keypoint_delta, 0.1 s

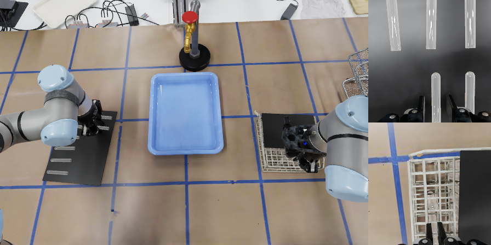R 326 722 200, 1 100 0, 4 0 100, 10. L -336 788 340, 0 100 0, 13 0 99, 31. Camera 806, -3 91 41, 100 3 0

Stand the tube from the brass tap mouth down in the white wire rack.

R500500500499500480501501520 L500500500496500469504500530
